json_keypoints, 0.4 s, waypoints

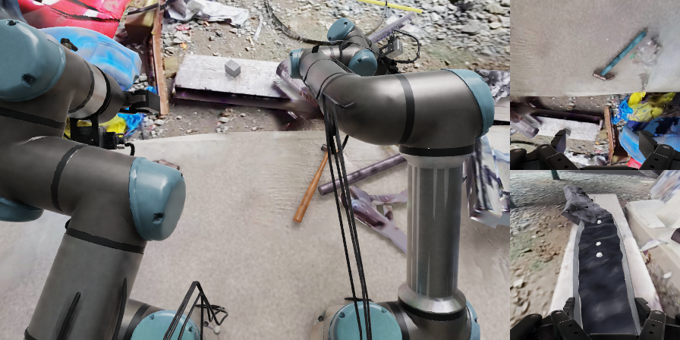R 714 -473 14, -14 -74 -65, -98 18 0, 75. L 375 233 408, 46 0 -89, 0 100 1, 88. Camera -26 13 942, 45 -1 -89, -4 -100 -1
{"right": {"points": [730.5, -383.9, 92.8, 760.4, -481.7, 14.1, 667.3, -464.6, 14.3]}, "left": {"points": [320.1, 232.9, 514.2, 375.5, 287.0, 407.9, 375.1, 179.4, 407.4]}}

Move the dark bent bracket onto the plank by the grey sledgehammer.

{"right": {"points": [730.8, -384.0, 100.8, 766.7, -483.0, 22.0, 661.0, -463.2, 22.4]}}
